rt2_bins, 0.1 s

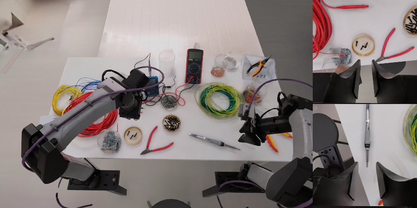R 155 -288 136, 13 67 -73, 94 -31 -11, 37. L 228 143 146, 29 -4 -96, -15 -99 0, 23. Camera -99 26 843, 49 3 -87, 2 -100 -2

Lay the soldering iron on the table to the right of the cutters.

0 128 128 128 128 128 128 144 128 128 128 128 128 128 188
